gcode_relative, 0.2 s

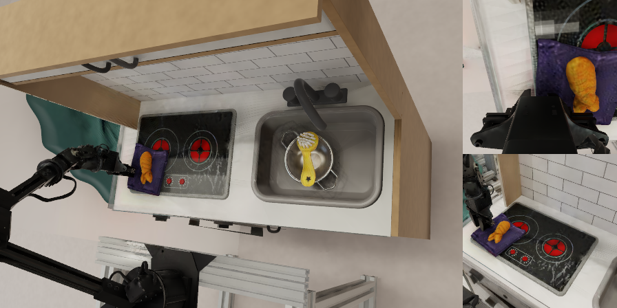R 238 202 18, 0 0 -100, -8 -100 0, 21. Camera 152 -501 696, 16 52 -84, 10 -85 -51

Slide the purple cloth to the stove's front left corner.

G91 G1 X0.1 Y-0.3 Z12.9 A0.0 B0.0 C0.0 S22.2
